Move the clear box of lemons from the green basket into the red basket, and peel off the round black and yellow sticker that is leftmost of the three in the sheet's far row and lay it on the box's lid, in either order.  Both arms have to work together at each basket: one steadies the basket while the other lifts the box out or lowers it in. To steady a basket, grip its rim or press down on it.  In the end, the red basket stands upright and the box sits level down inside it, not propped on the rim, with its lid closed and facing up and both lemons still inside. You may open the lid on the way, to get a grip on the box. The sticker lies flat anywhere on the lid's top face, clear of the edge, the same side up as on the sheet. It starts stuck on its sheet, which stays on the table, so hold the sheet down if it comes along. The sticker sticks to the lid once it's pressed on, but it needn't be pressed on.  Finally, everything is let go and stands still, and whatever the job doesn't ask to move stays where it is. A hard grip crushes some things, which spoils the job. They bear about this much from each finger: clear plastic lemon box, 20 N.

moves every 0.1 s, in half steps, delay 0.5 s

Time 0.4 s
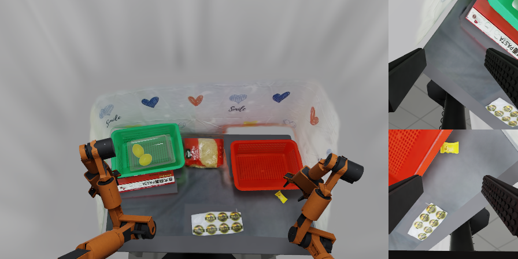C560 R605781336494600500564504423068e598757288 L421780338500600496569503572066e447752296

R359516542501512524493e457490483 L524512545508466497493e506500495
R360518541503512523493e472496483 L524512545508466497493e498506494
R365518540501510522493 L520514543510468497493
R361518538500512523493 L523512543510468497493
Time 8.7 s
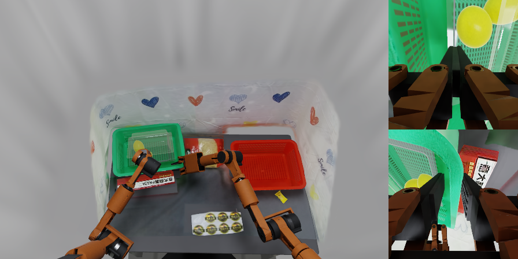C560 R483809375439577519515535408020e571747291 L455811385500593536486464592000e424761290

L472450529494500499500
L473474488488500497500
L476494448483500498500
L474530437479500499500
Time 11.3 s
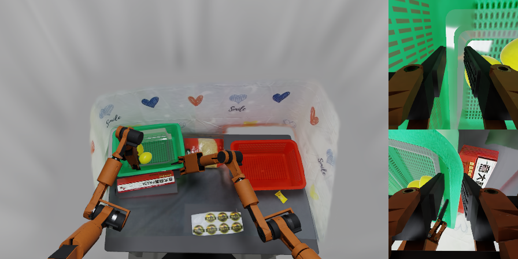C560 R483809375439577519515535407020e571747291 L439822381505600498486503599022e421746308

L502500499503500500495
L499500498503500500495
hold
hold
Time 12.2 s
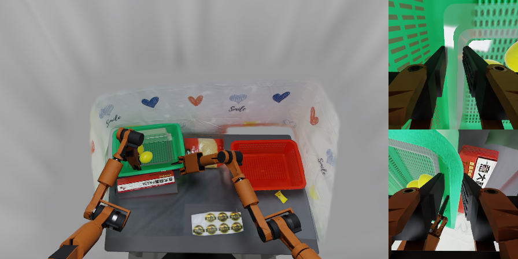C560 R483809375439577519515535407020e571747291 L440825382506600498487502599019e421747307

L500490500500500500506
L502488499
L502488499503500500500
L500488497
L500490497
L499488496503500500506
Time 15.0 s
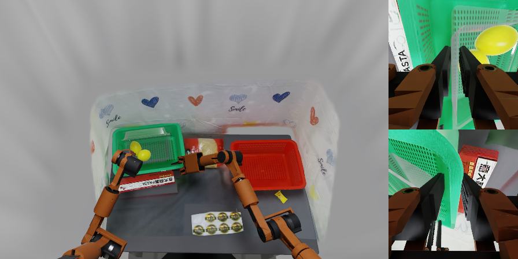C560 R483809375439577519515535407020e571747291 L439802378500594533486467593009e419762287

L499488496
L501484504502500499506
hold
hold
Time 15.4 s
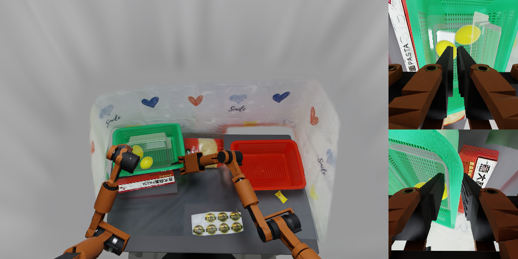C560 R483809375439577519515535407020e571747291 L439787378500593536486464592004e422759292

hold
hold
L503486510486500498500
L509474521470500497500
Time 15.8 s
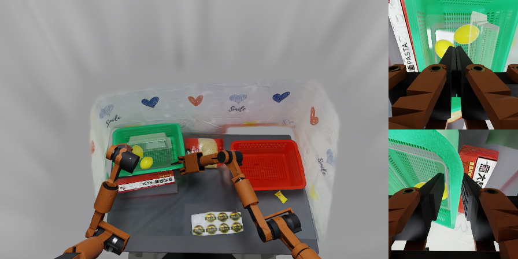C560 R483809375439577519515535407020e571747291 L439786378500593536486464592000e422758293

L525464566475500497500
L537468602480500497500
L535498576485500496500
L527526539488500497500
L517564492490500497500
L511584464493500498500
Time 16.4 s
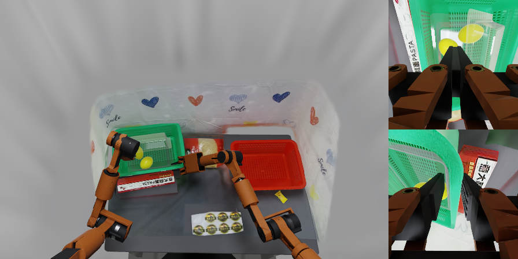C560 R483809375439577519515535407020e571747291 L440783381501597523486477596000e424751303

L506588455492500499500
L505578461493500500500
L505562471494500499500
L503552475
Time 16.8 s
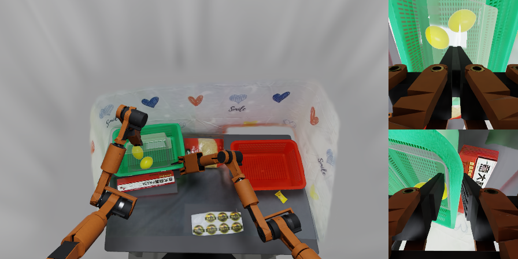C560 R483809375439577519515535407020e571747291 L447786393503599512485488598000e428737315

L502528486
L501510494e488500501
L490478493506500501500e481510492
L477454483511500502500
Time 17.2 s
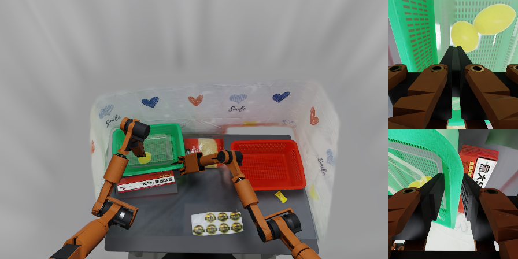C560 R483809375439577519515535407020e571747291 L448802386505600507485493599000e428745309

L468432471518500504500
L459416463524500505500
L467432470518500504500
L477454477511500502500
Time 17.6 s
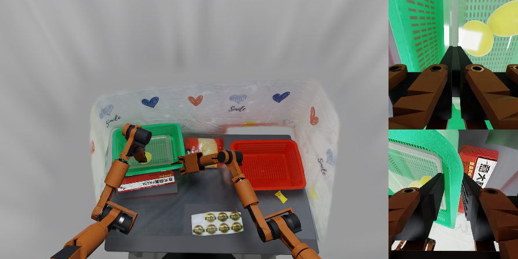C560 R483809375439577519515535407020e571747291 L448807383505600507485494599000e427748305

L490478490506500501500
L496496498
hold
hold
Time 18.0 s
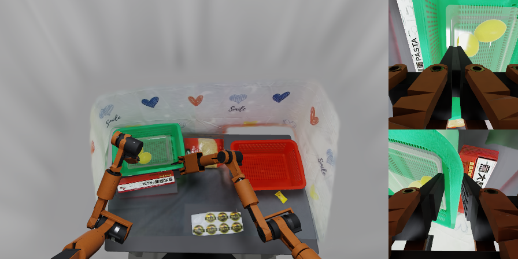C560 R483809375439577519515535407020e571747291 L442792377503598520486480597000e423754299

hold
L517516502497500500500
L533530507492500499500
L546538511489500498500
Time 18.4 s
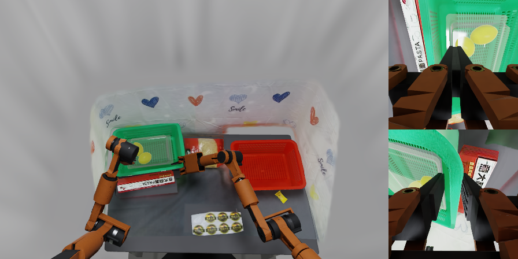C560 R483809375439577519515535407020e571747291 L440787375502597524486476596000e422755298

L550538512489500498500
L550540512488502497500
L550542512488502497500
L534548509493500498500
L518554504
L506562501e486510491
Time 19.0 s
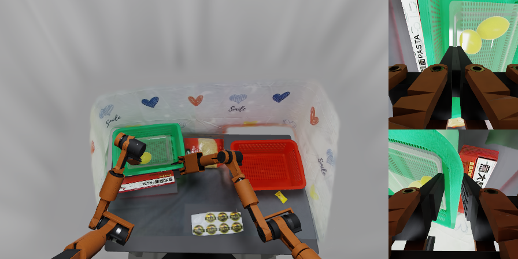C560 R483809375439577519515535407020e571747291 L446794377502598518486482597000e426754300

L502566499e481510492
L496546508501500502500
L496526521504500502500
L496510531508500501500
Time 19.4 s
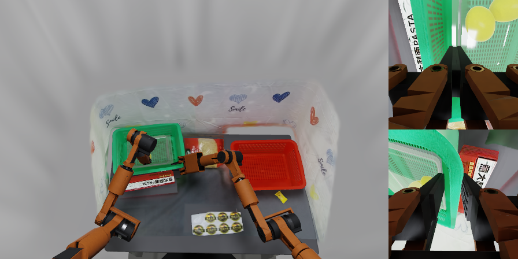C560 R483809375439577519515535407020e571747291 L455804379505599512486489598000e430751302

L495500534511500502500
L497500520506500501500
L499500506
hold
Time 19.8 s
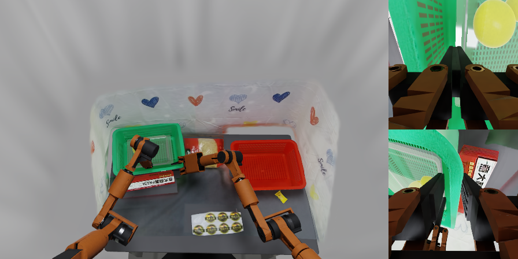C560 R483809375439577519515535407020e571747291 L455815380504599512486489598000e428753300

hold
hold
L498488504506500501500
L499476506510500503500
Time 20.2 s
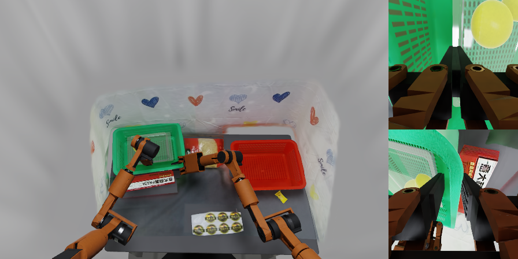C560 R483809376439577519514535407020e571747291 L455816384503599516486484598000e427753300

L498468507
L497464510
L498462514
L498462514
L498460517e489478526
L497462520e488476527
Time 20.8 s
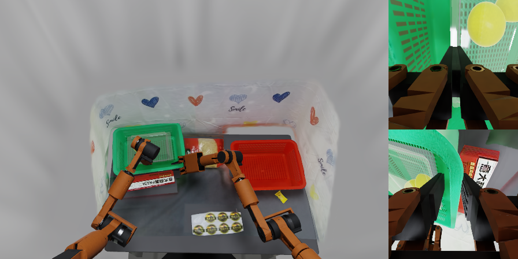C560 R483809376439577519514535407020e571747291 L455813385502598520487481597000e427754300

L495464524
L497466522
L505474466499500498500
L513482412496500498500
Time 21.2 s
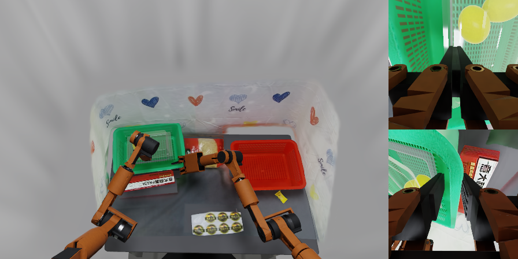C560 R483809376439577519514535407020e571747291 L455805387502598520486481597000e427751303

L509498433
L503502480
hold
hold
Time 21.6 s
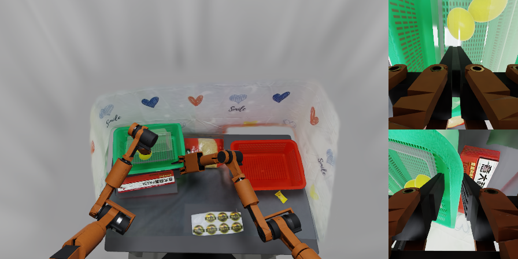C560 R483809376439577519514535407020e571747291 L454797390502598521486480597000e426747307

L501538492497500500500
L502576483492500499500
L500590487496500501500
L500586500
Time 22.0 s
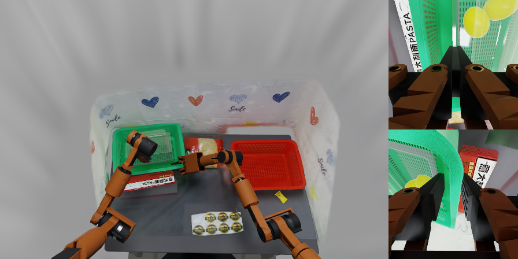C560 R483809375438577519515535407020e571747291 L455796380503598519486482597000e426752302

L496552521520500503500
L492518539536500505500
L491478532531500504500
L489448518521500504500
L485432524514500502500
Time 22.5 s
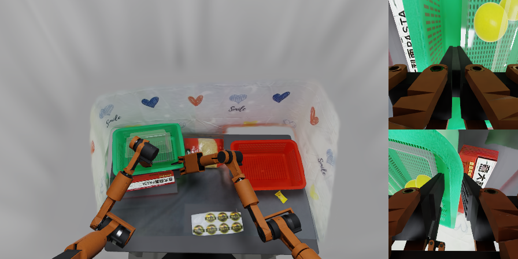C560 R483809375438577519515535407020e571747291 L456810379503598517486484598000e426755298

L481432525506500501500
L476432531
L471432535
L471442532497500500500e501468542
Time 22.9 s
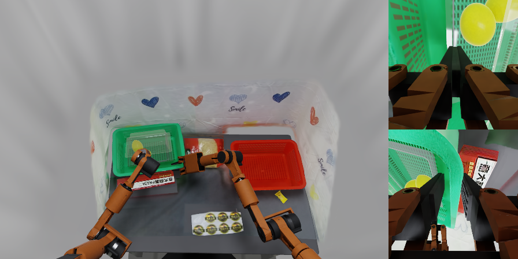C560 R483809375438577519515535407020e571747291 L454811385500593536487464592000e423760291

L472450529494500499500e504464542
L475474487488500497500
L477494447483500498500
L474530437480500497500
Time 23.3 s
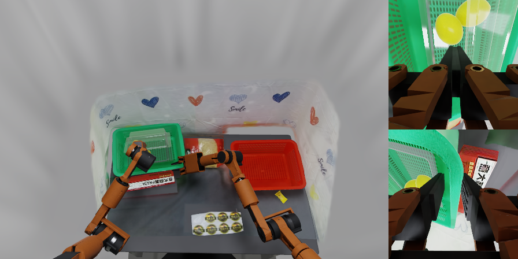C560 R483809375438577519515535407020e571747291 L450797391500592540487460591000e421757296

L470556440478500497500
L474568459480500497500
L483570478483500498500
L492540489492500499500e508506494
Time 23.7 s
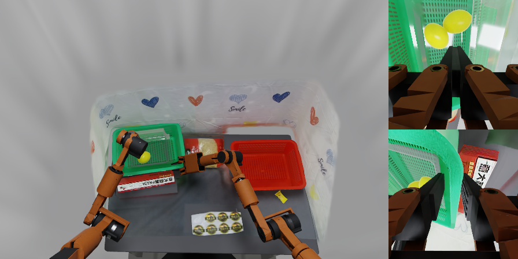C560 R483809375438577519515535407020e571747291 L444789391501594534487466593000e420752302

L498510497e512504496
hold
hold
hold
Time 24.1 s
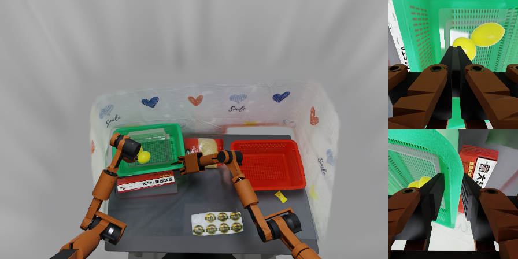C560 R483809375438577519515535407020e571747291 L439800381502598520486480597000e418754299

L497524500494500499523
L496546498489500498523
L496552498486500498518
L497550500485500496500
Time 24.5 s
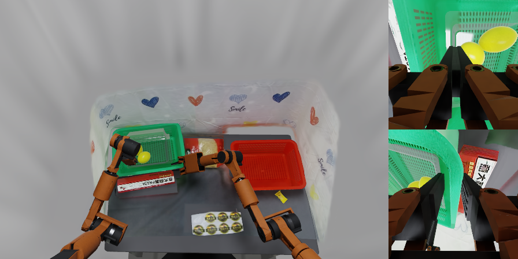C560 R483809375438577519515535407020e571747291 L438804380503598518486483598000e418755298

L500544503485500496500
L499538506483500498500
L499530508486500498500
L500524510489500498500
L501526504
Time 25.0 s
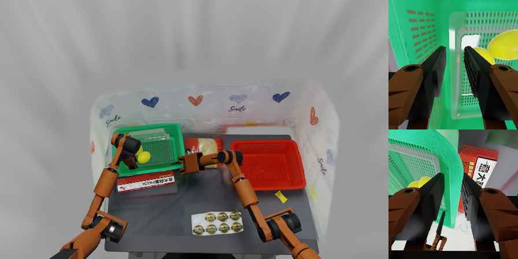C560 R483809375438577519515535407020e571747291 L437813380504599510486491599022e419753300

L501526502
L500516500
L500504500
hold
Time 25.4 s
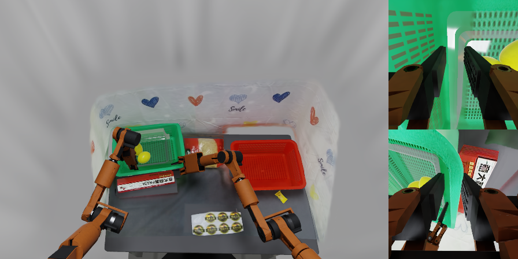C560 R483809375438577519515535407020e571747291 L437821381505600498486502599022e419748306

hold
L502500499503500500495
L502500499506500501495
hold
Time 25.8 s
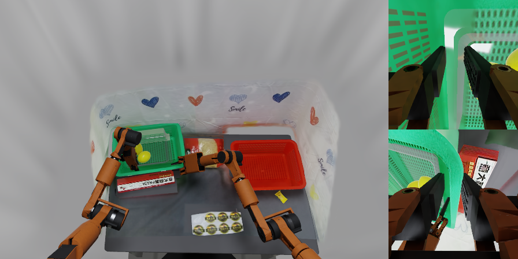C560 R483809375438577519515535407020e571747291 L437825381505600497486504599022e420746308

hold
hold
hold
hold
hold
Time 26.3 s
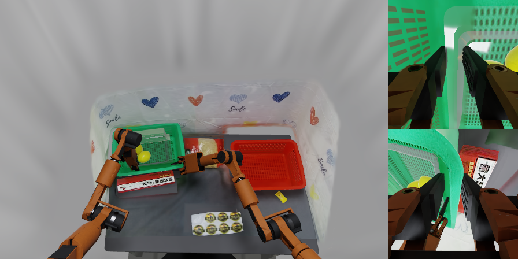C560 R483809375438577519515535407020e571747291 L437825381506600499486502599019e420747307

hold
hold
L499498498500500500495
L499496498500500500495
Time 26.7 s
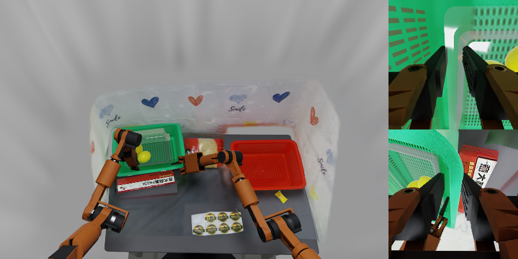C560 R483809375438577519515535407020e571747291 L437825381505600499486502599019e420747306

L502492499500500500495
L502490499500500500506
L499488498
L499488498
L502488499503500500500
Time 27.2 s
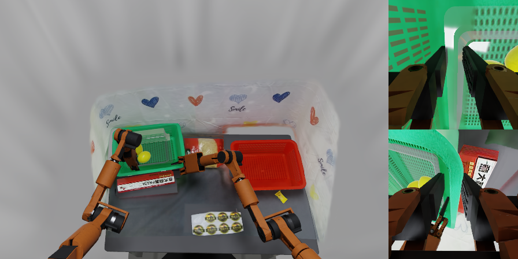C560 R483809375438577519515535407020e571747291 L437824381505600499486501599018e420748306

L502488499
L501490494503500500506
L498488494504500499500
L500488493506500501500
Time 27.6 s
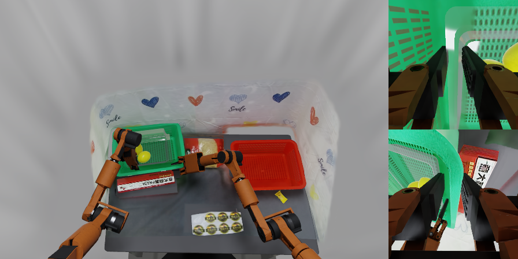C560 R483809375438577519515535407020e571747291 L437822381505600499486502599017e420748306

L500490493507500502506
L501490492507500502500
L501492492506500501500
L499496496503500500506
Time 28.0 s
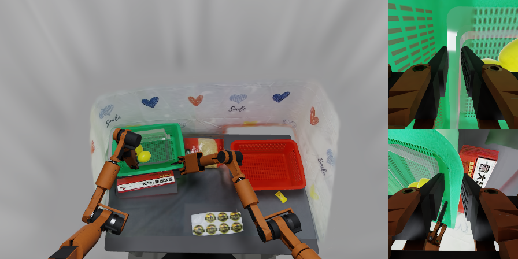C560 R483809375438577519515535407020e571747291 L438820380506600501486499599014e419749304

hold
hold
hold
L500492497508500501500
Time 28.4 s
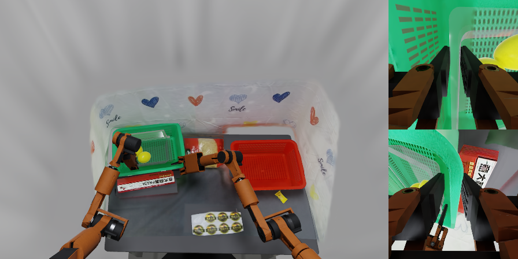C560 R483809375438577519515535407020e571747291 L438817379505600506486494599012e419752301

L500484493517500502500
L500472493522502503500
L501460494525502503500
L500444497528500504500
L500432497528500504500
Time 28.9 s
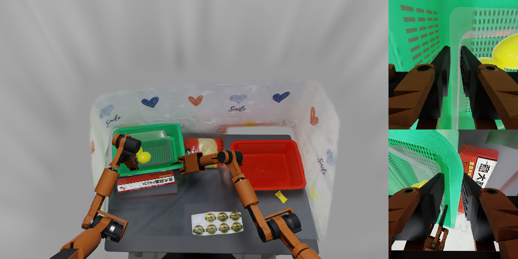C560 R483809375438577519515535407020e571747291 L438817379504600508486492599011e419754298

L500420497517500502500
L499410498508500501500e524490522
L500412503e530482533
L503422500
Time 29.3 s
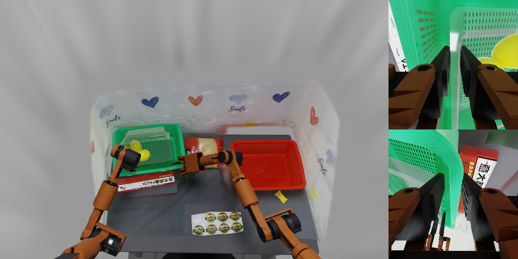C560 R483809375438577519515535407020e571747291 L438809378502597525487475596011e417760290

L501456502
L500486503
hold
hold
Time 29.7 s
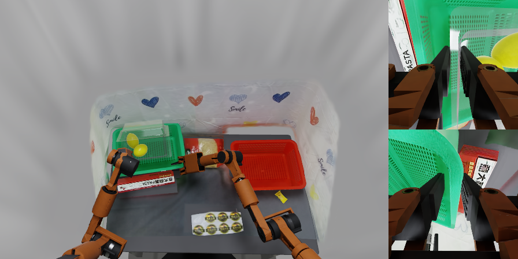C560 R483809375438577519515535407020e571747291 L438793377500593536488465593011e419761288

hold
R504496499500500500514
R508492497
R524470492 L532500499
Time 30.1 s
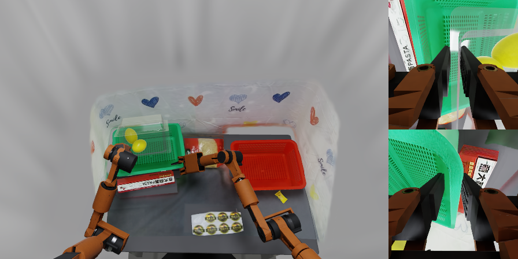C560 R483809375438577519515535407020e571747291 L437784377500593537487464592011e421759293

R539452488499500498494 L562500498497502500500
R554438472505508486494e533534477 L592500498
R562424456512516476494e529538468 L607500499
R559420462516518468500 L613500497500504500500
R558414481516520465500 L613500497
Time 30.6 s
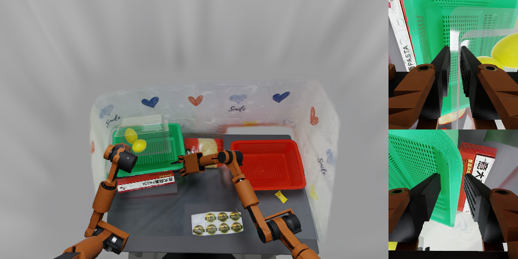C560 R484807374438576518516535407030e572748290 L438784377500593537487464592011e422759293

R547408509516518468500 L612498498500504500500
R540408530515518471500e487448562 L612498498e539476521
R529428531511514479500e498452560 L590498499499502498500e515478526
R521450524508508484500 L564500499
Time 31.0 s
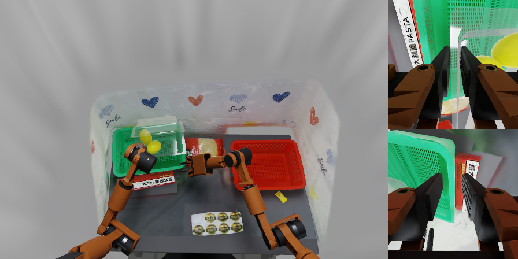C560 R496793368450582527512537408024e576753287 L457785376501594535488465593011e433757294

R511474512502504493500 L533498500
R501494502 L510498500e498496507
Le489498506
hold
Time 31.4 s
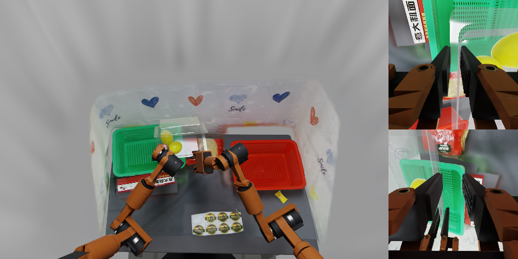C560 R505775370473587541508544411024e573748293 L480785376502594534490466593011e444754297

hold
hold
hold
hold
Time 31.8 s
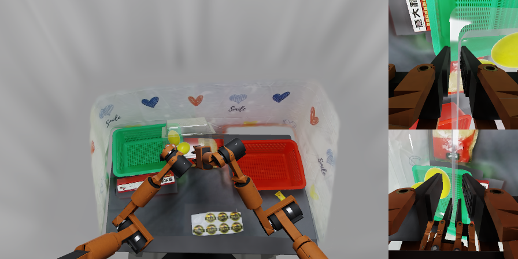C560 R507770372479588543508546411024e573744297 L486785376502594534490466594011e445752299

R499522506513502500500
R498546511526502501500
R499558518517500499500
R499556526506500501500e529514498
R499546528e525502513
R499540526
R499520516
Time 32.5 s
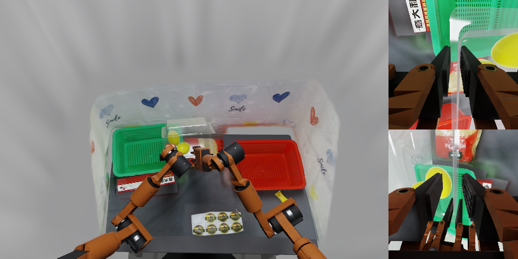C560 R506773373479585549507551414024e574746295 L486785376502594534490466594011e445752299

R500504503
R500500500
hold
hold
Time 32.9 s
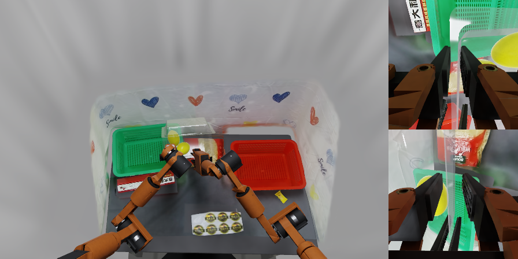C560 R506784378479582553507556417024e579751292 L486785376502594534490466594011e445752299

R501500502500500500495
R500502503500500500495
R498502501500500500493
R500502500500500500493
R501502502500500500493e516494515
R500502503500500500494e517492519
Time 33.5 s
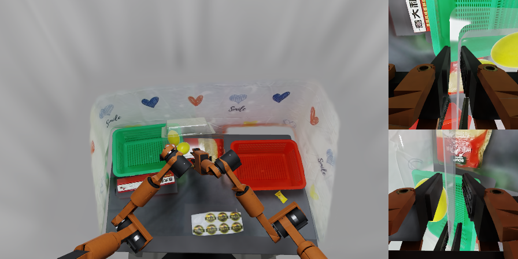C560 R506786379479582553507556417024e579751292 L486785376502594534490466594011e445752299

hold
hold
hold
hold
